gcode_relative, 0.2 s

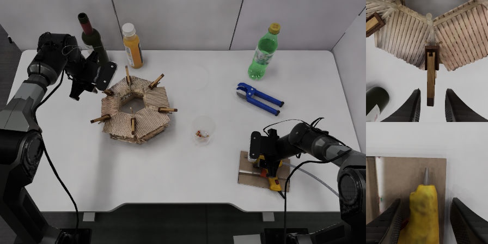R 259 -245 24, 7 30 -95, 99 -15 2, 46. L 435 254 153, 17 -6 -98, -91 37 -18, 24. Camera -5 -8 859, 42 0 -91, 1 -100 0

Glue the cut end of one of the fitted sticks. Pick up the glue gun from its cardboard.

T1 G91 G1 X0.5 Y-0.3 Z0.0 A0.0 B0.0 C0.0 S45.8
T2 G91 G1 X0.0 Y0.0 Z0.0 A0.0 B0.0 C0.0 S23.6
